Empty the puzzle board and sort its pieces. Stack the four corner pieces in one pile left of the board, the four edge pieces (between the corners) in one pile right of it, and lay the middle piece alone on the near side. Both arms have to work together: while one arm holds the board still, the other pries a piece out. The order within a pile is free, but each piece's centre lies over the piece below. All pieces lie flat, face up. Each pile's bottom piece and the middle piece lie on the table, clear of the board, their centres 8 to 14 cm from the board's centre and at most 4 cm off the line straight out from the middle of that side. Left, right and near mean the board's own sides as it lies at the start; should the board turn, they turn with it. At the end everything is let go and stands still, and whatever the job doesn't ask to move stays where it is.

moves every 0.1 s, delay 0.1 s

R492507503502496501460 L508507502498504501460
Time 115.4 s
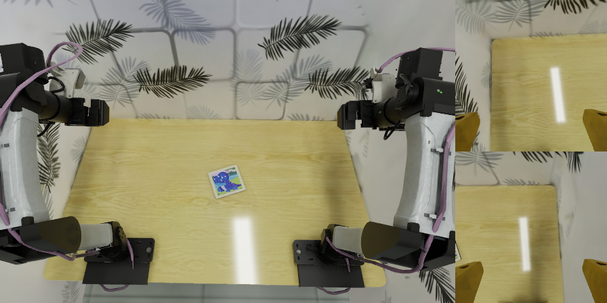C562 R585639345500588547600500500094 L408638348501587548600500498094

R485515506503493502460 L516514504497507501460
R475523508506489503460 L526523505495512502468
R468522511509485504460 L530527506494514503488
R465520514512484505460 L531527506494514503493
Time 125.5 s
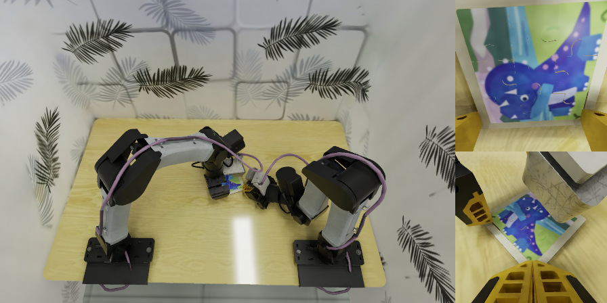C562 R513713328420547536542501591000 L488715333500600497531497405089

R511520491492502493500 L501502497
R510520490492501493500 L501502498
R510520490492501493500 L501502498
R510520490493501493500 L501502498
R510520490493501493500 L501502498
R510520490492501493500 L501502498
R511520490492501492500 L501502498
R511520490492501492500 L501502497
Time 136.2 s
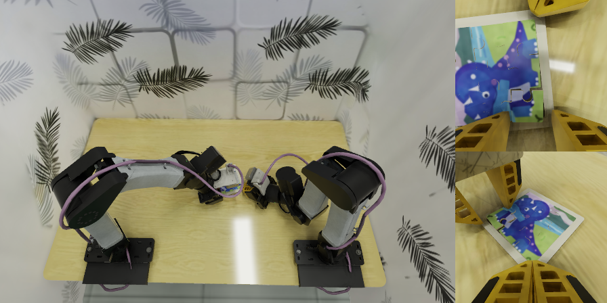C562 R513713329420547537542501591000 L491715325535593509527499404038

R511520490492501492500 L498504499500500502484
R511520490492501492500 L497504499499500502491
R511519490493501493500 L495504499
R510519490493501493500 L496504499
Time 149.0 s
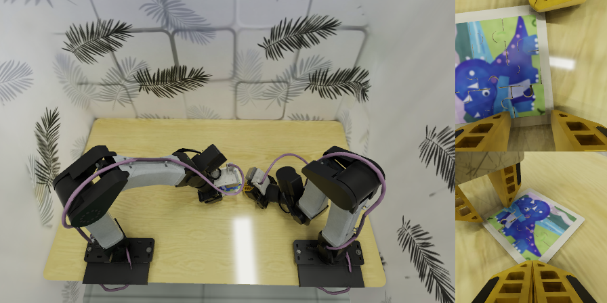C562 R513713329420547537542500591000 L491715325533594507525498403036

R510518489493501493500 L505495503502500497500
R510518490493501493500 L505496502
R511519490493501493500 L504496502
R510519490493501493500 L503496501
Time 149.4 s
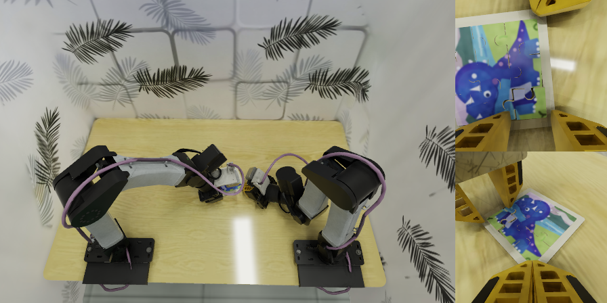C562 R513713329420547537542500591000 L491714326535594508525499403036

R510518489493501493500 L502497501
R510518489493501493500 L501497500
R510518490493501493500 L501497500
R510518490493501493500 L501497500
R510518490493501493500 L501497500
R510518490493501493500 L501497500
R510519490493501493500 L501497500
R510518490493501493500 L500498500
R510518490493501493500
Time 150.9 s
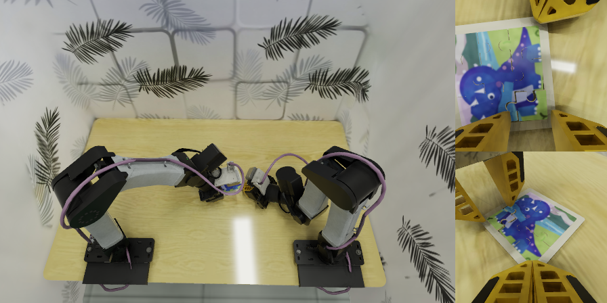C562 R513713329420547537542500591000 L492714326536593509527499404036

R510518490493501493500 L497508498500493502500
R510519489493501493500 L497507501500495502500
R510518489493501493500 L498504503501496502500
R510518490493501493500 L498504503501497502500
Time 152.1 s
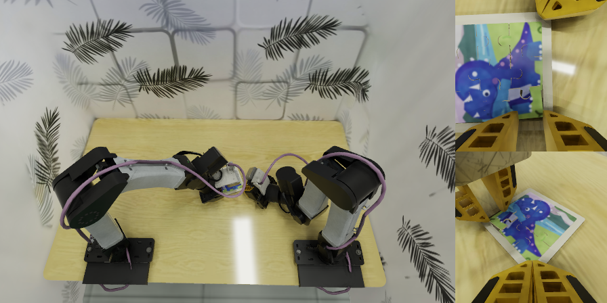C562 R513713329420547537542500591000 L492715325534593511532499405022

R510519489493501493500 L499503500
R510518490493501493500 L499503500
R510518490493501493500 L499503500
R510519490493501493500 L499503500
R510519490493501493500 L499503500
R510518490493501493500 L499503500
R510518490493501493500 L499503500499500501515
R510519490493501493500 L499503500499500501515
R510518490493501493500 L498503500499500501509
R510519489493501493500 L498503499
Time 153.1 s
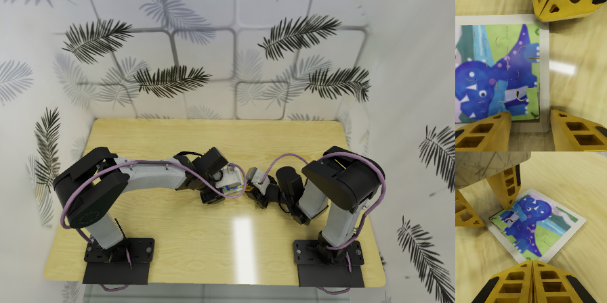C562 R513713329420547537542500591000 L492715325535593511532499405036

R510519489493501493500 L498503499
R510518489493501493500 L498503499
R510518490493501493500 L498497499
R511519490493501493500 L498491499
R511519490493501493500 L498476500
R510518490493501493500 L499462500
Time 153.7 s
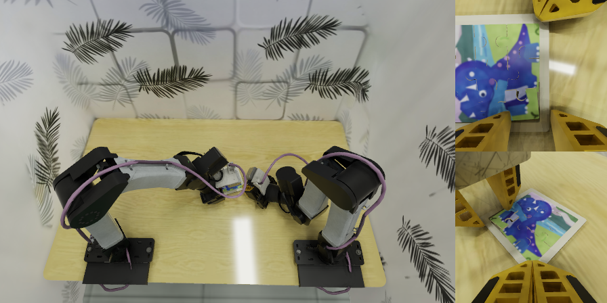C562 R513713329420547537542500591000 L492715325534593511532499405036

R510518489493501493500 L502462501500497499500
R510518489493501493500 L504465502501495497500
R510519489493501493500 L503484501501493497500
R510519489493501493500 L502498500500493498500
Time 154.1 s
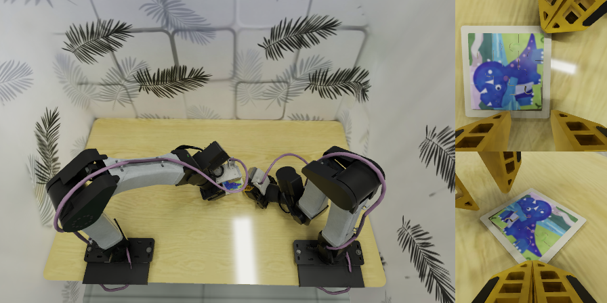C562 R513713329420547537542500591000 L492708326532594512536500407036

R510518490493501493500 L503503500500494497500
R511518490493501493500 L503503499500496497500
R511519490493501493500 L503505500500498497500
R510518490493501493500 L504504500
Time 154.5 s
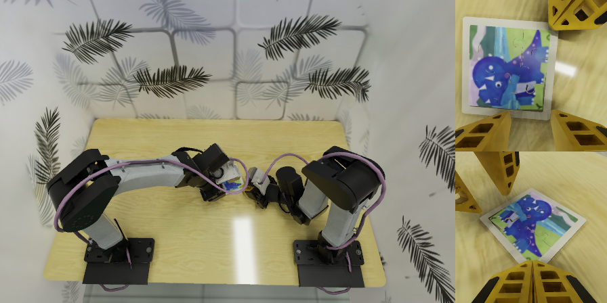C562 R513713329420547537542500591000 L491710326531594514541500409036

R510518489493501493500 L504505500
R510519489493501493500 L504503500
R510519489493501493500 L504503500
R510518490493501493500 L505503500
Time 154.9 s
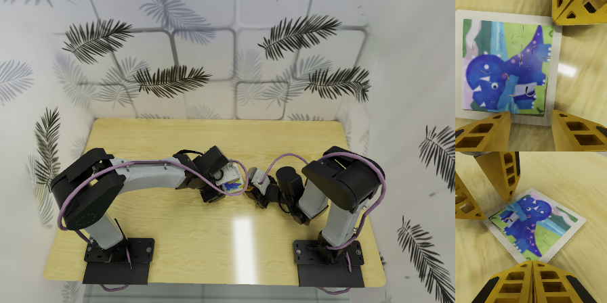C562 R513713329420547537542500591000 L491713326532594514541500409036

R510518490493501493500 L504502500
R511519490493501493500 L504500499
R510518490493501493500 L504497499
R510519489493501493500 L503496499
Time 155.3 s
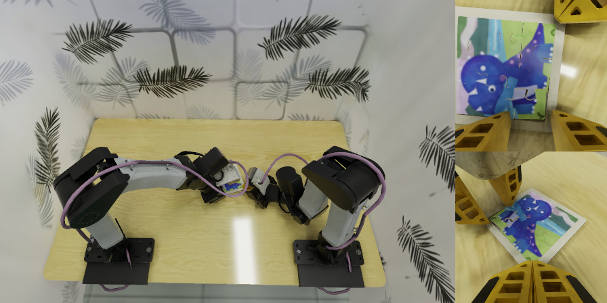C562 R513713329420547537542500591000 L492714327532594514542500409036

R510519489493501493500 L503496499
R510519490493501493500 L503497499
R510518490493501493500 L502497499
R510518490493501493500 L502497499
R510518490493501493500 L502497499
R510519490493501493500 L502497499
R510519490493501493500 L502497499
R510518490493501493500 L501497499
R510518490493501493500 L501497500
R510518489493501493500 L501497500
R510519489493501493500 L501497500
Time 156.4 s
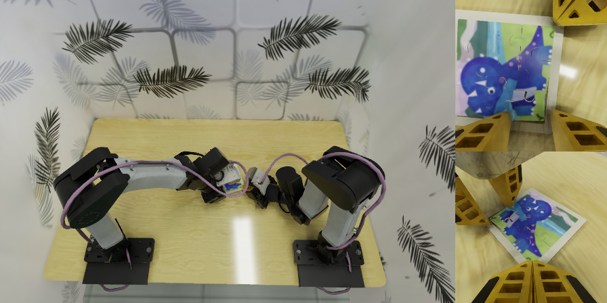C562 R513713329420547537542500591000 L492714326533593514541500409036

R510519489493501493500 L501497500
R511518490493501493500
R511518490493501493500
R510519490493501493500
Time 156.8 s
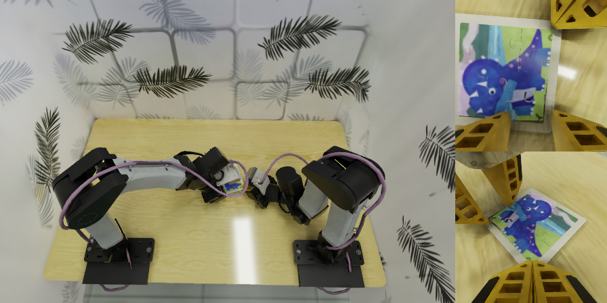C562 R513713329420547537542500591000 L492713326534593515541499409036

R510518489493501493500
R510518489493501493500 L503500502501501499500
R510518490493501493500 L506499503502502497500
R510518490493501493500 L508499505502502495500
R510518490493501493500 L510499506503503494500
R510519490493501493500 L510499506503503494500
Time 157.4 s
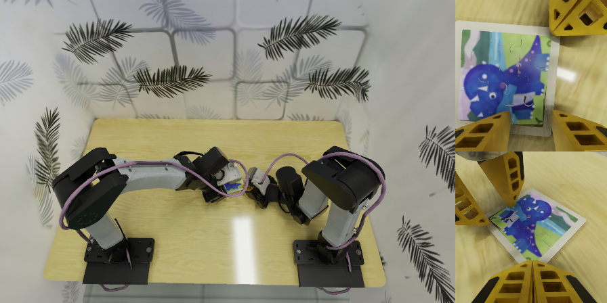C562 R513713329420547537542500591000 L494713327536592515541499409036

R510518490493501493500 L511500506503504494500
R510518490493501493500 L509500505503503495500
R510518490493501493500 L505502504502503497500
R510519489493501493500 L502503503
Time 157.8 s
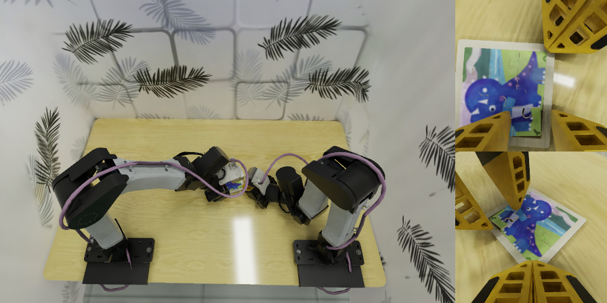C562 R513713329420547537542500591000 L497712328542589516539498408036

R510519489493501493500 L501503503
R510518490493501493500 L500504503
R511518490493501493500 L499504503
R510518490493501493500 L499504503
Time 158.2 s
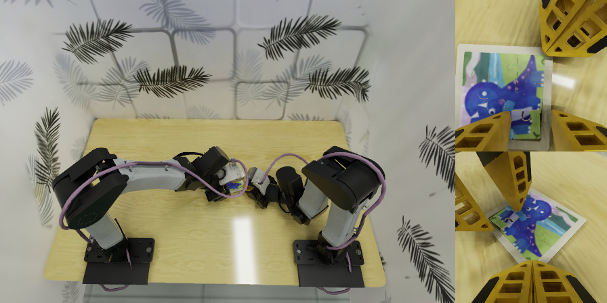C562 R513713329420547537542500591000 L497712328543589516538499407036

R510518489493501493500 L498504502
R510519489493501493500 L498505500
R510518490493501493500 L499505499
R510518490493501493500 L499504499
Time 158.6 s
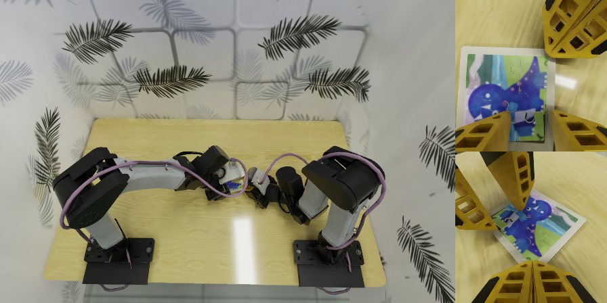C562 R513713329420547537542500591000 L497712328543589516537499407036

R510519490493501493500
R510518490493501493500
R510518490493501493500
R510519490493501493500
R510518490493501493500 L499502500
R510518490493501493500 L498505499500500501500
R510518490493501493500 L496507499499500502500
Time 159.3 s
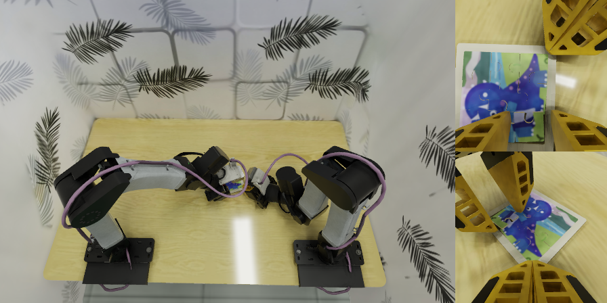C562 R513713329420547537542500591000 L497713328543589516537499407036

R510519490493501493500 L496509500
R510519489493501493500 L497507501
R510519489493501493500 L497505500
R510518490493501493500 L496505499
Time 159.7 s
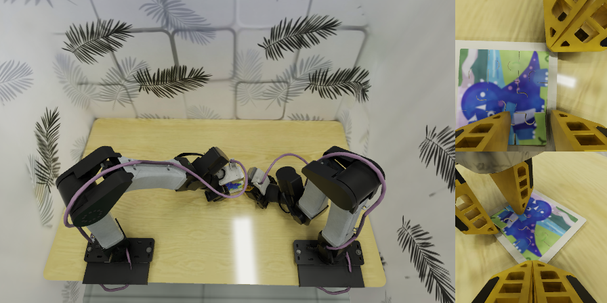C562 R513713329420547537542500591000 L497714328543589516537499407036

R511518490493501493500 L496505499
R511519490493501493500 L496505499
R510519489493501493500 L496505499499500502485
R510518489493501493500 L496505499499500502485
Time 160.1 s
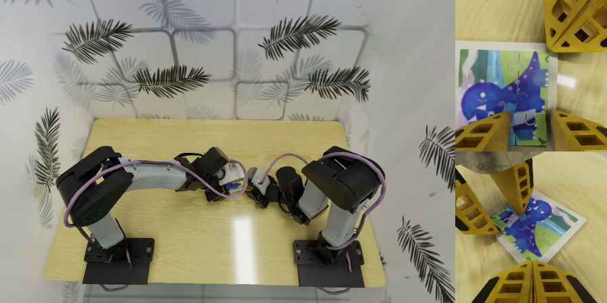C562 R513713329420547537542500591000 L497714329543589516537499407033

R510518489493501493500 L496505498499500502492
R510519490493501493500 L495505497499500503500
R510518490493501493500 L495505497499500503500
R510518490493501493500 L496505497499500503500
R510519490493501493500 L496505497499500503506
R510519490493501493500 L496505497
R510518490493501493500 L496505497
R510518490493501493500 L496505497
R510518490493501493500 L496505497
R510518490493501493500 L496505497
R510518489493501493500 L496504497
R510518489493501493500 L496505497
R510518490493501493500 L498499499499499502500
R511518490493501493500 L500493500500499501500
R511518490493501493500 L500487500
R510519489493501493500 L500480500
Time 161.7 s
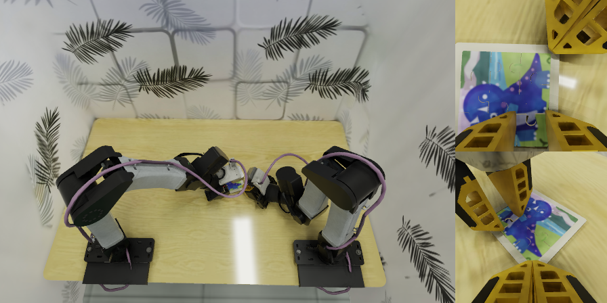C562 R513713329420547537542500591000 L497714329543589516536499407025

R510519489493501493500 L501480501
R510518489493501493500 L502481501
R510518490493501493500 L503482502
R510519490493501493500 L504481503502499498500
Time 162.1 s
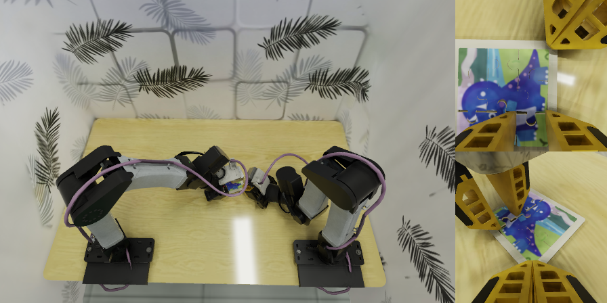C562 R513713329420547537542500591000 L496714328541590514536498407025

R510519490493501493500 L504481503502499498500
R510519490493501493500 L504481503502499497500
R510519490493501493500 L504483503503499497500
R510519490493501493500 L507486505503499496500
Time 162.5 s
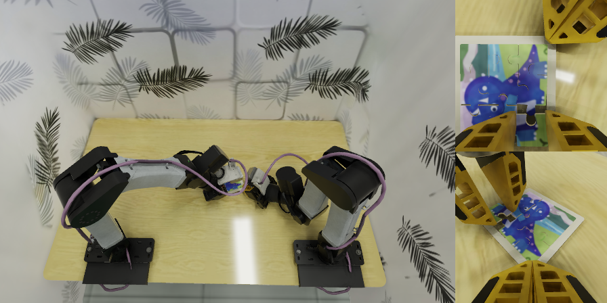C562 R513713329420547537542500591000 L495713327540591514537498407025

R510519489493501493500 L508491505503499497500
R510518489493501493500 L507495504502499498500
R510519490493501493500 L504498503
R511519490493501493500 L503499502
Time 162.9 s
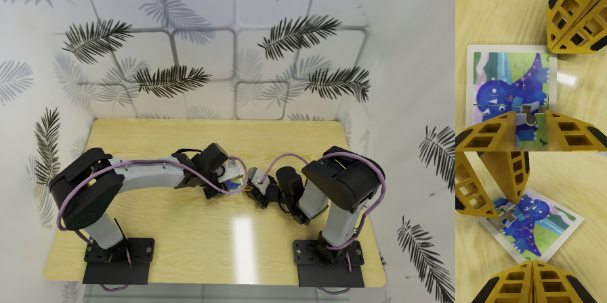C562 R513713329420547537542500591000 L496710329541590516538500407025

R511518490493501493500 L503500501
R510519489493501493500 L503500501
R510519489493501493500 L503500501
R510519489493501493500
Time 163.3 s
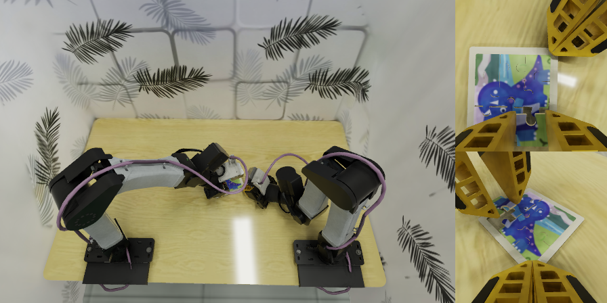C562 R513713329420547537542500591000 L496710329542589517538500408025

R510518490493501493500
R510518490493501493500
R511519490493501493500
R510519490493501493500
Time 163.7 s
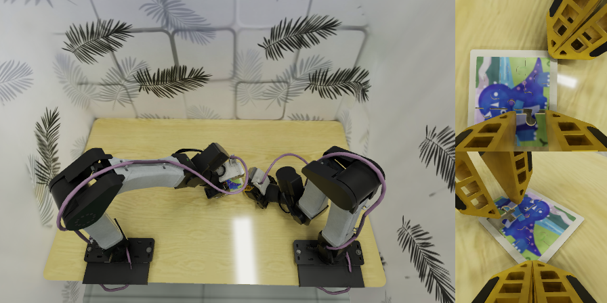C562 R513713329420547537542500591000 L497709329542589517538500407025

R510519489493501493500 L493497499
R510518489493501493500 L487493499
R510518490493501493500 L473492497499501501500
R511519490493501493500 L460492494498501502500
R510519490493501493500 L451500492497502505500
R510519489493501493500 L453507488495503507500
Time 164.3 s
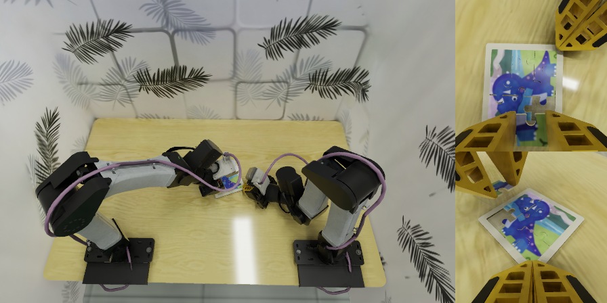C562 R513713329420547537542500591000 L491706331543588520540501408025

R510518489493501493500 L463510486495505507500
R510519490493501493500 L469514486495505507500
R511519490493501493500 L475515487495505506500
R510518490493501493500 L478515488496504504500
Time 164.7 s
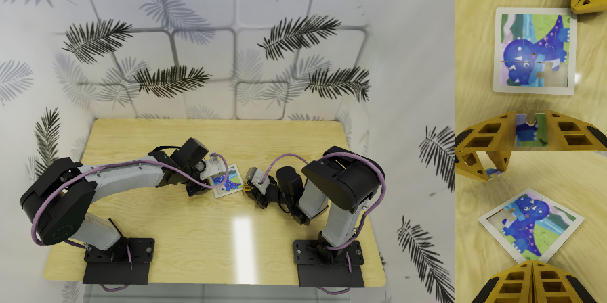C562 R513713329420547537542500591000 L481707330538591518539502408025

R510518489493501493500 L484515489496503503500
R510519489493501493500 L488515490497503502500
R510519490493501493500 L493512493498503501500
R510518490493501493500 L495512494498502500500
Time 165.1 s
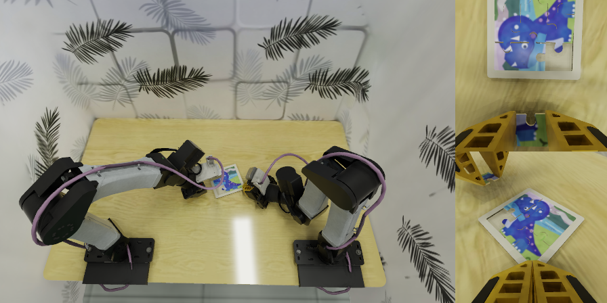C562 R513713329420547537542500591000 L478710329536592516538502407025

R510519490493501493500 L495514494497502500500
R510519490493501493500 L494516493497502501500
R510518490493501493500 L494516493497502501500
R510518489493501493500 L494513493497502501500
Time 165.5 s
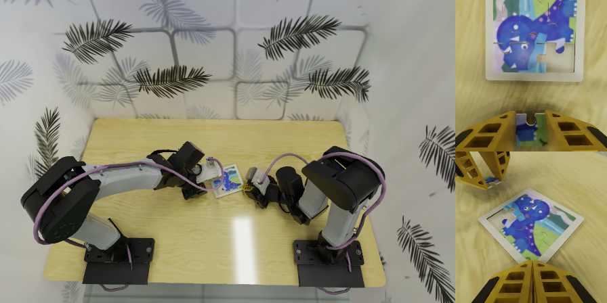C562 R513713329420547537542500591000 L478712329536592517538502407025

R510519489493501493500 L494510494497502501500
R510519490493501493500 L494509493497502501500
R511518490493501493500 L493509493496502501500
R511518490493501493500 L493509492496501502500
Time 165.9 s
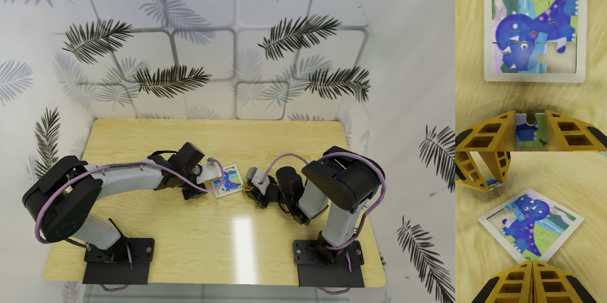C562 R513713329420547537542500591000 L478712329537591517537502407025

R510519489493501493500 L494508493497501502500
R510518489493501493500 L496506494
R510518489493501493500 L498503496
R511519490493501493500 L499501498
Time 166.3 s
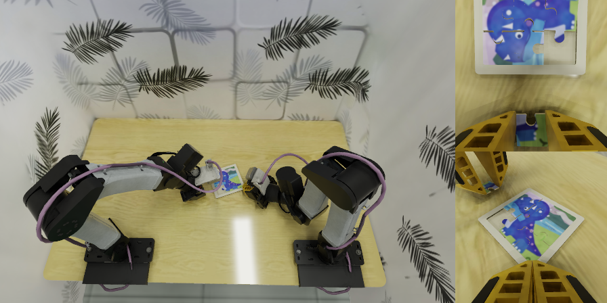C562 R513713329420547537542500591000 L477714328536592515537500407025

R510518490493501493500
R510518490493501493500
R510519489493501493500 L499500500499500500514
R510519489493501493500 L499500500499500500512
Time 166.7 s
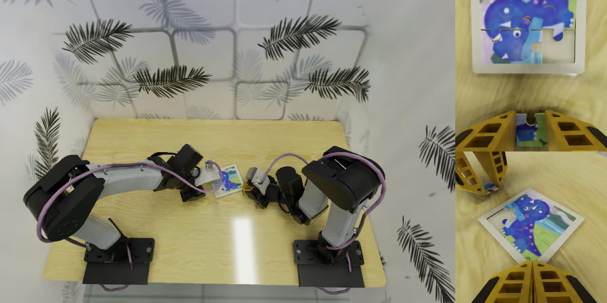C562 R513713329420547537542500591000 L477715327536592514536500407027

R510518489493501493500 L499500500500500500507
R510518490493501493500
R511518490493501493500
R511519490493501493500
R510519489493501493500 L506486501
R510518489493501493500 L513473501
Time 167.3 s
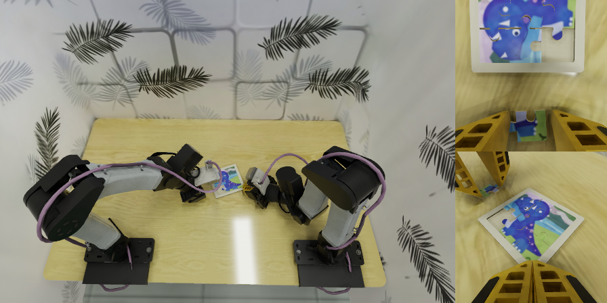C562 R513713329420547537542500591000 L476715327535593513536499407037

R510518489493501493500 L527467503501500498478
R510519490493501493500 L539466505503500496478
R510519490493501493500 L541478504503500494488
R510519490493501493500 L537491503502499494500
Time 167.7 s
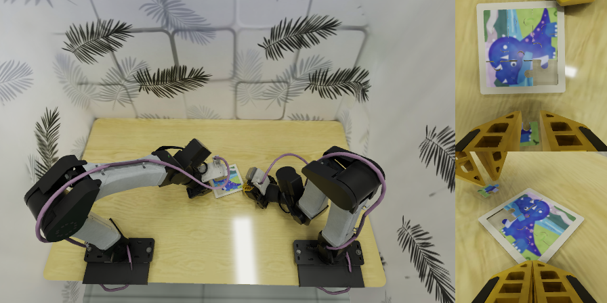C562 R513713329420547537542500591000 L487706328540591513532500405016

R510518490493501493500 L527500503501498496500
R510519490493501493500 L525503505502498495500
R510518490493501493500 L524501508504498493500
R510518490493501493500 L524501509505498493500
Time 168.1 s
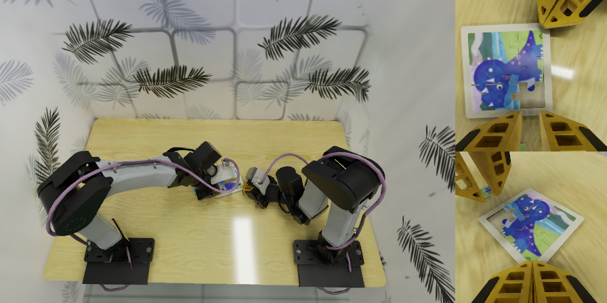C562 R513713329420547537542500591000 L491709326540591511532498405016

R510519490493501493500 L520499508504498494500
R510519489493501493500 L515501507503498495500
R510518489493501493500 L510502506503498496500
R510518490493501493500 L508504505503498497500
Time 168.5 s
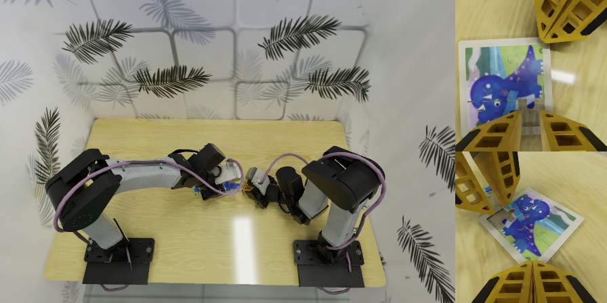C562 R513713329420547537542500591000 L495711327543589513532498405016

R511518490493501493500 L506504503502499498500
R511518490493501493500 L505506503
R510519489493501493500 L505507502
R510519489493501493500 L505507502
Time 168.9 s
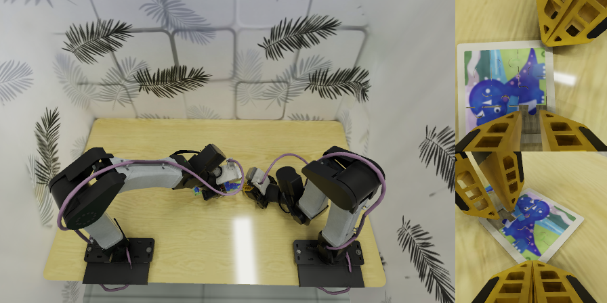C562 R513713329420547537542500591000 L495712328544589513532499405016

R510518489493501493500 L504504502
R510518490493501493500 L505501502
R510518490493501493500 L505499502502499498500
R510519490493501493500 L504499502
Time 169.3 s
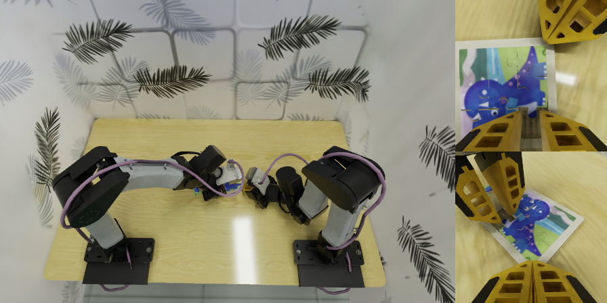C562 R513713329420547537542500591000 L495714328544589513532499405016

R510519490493501493500 L504500501
R510518490493501493500 L503500501
R510518490493501493500 L502500501
R510519489493501493500
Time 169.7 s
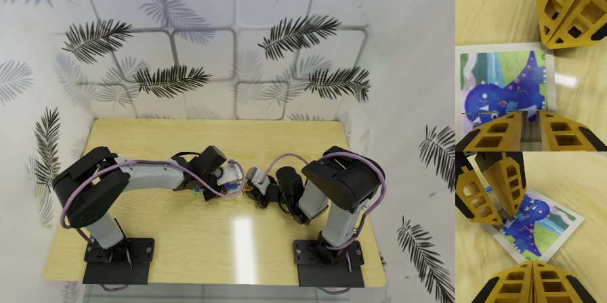C562 R513713329420547537542500591000 L496713328545588514532499405016

R510518490493501493500
R510518490493501493500
R510518490493501493500
R510519489493501493500
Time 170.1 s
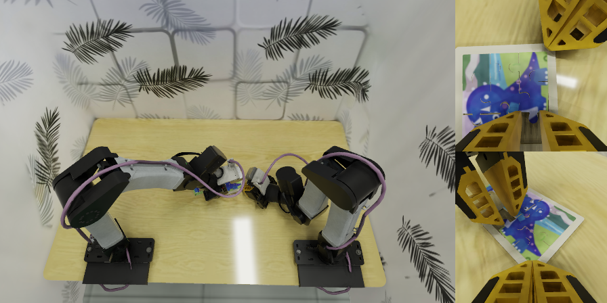C562 R513713329420547537542500591000 L496714328545588515533500406016

R510518490493501493500
R510518490493501493500 L499503498499499501500
R511519490493501493500 L498505497
R510518490493501493500 L497508496499498502500
R510518490493501493500 L497508497
R510519489493501493500 L499505498
R510519489493501493500 L498505498
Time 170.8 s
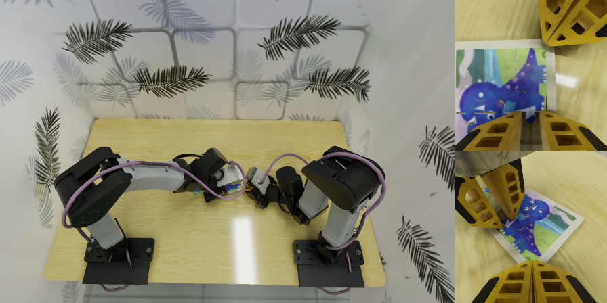C562 R513713329420547537542500591000 L496715328544588516534500406016

R510518489493501493500 L497505498
R510518490493501493500 L497505498
R511518490493501493500 L496505498498500502495
R511518490493501493500 L496505498498500502495
